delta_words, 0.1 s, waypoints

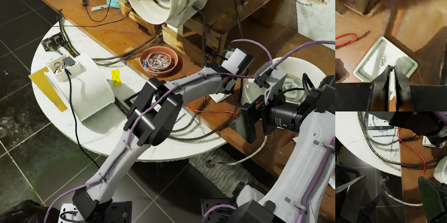R 202 487 319, -58 51 64, 74 0 67, 87. L 214 663 563, 23 69 69, 94 1 -33, 5. Camera 697, 0 83 56, 100 0 0

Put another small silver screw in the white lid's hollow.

R down 1 near 1 tipaway 0 open 1 L right 0 tipaway 0 open 11
